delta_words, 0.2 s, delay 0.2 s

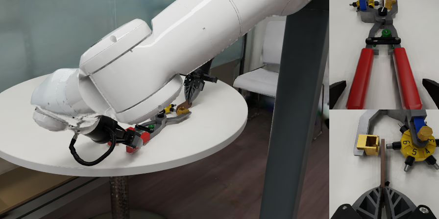R 83 439 1098, -28 87 -41, -82 0 57, 5. L -107 438 826, 44 65 63, 82 0 -57, 102. Camera 465, 0 39 92, 100 0 0

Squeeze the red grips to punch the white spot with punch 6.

R left 3 down 2 near 6 ccw 1 close 5 L right 4 down 7 away 7 tipaway 0 open 1
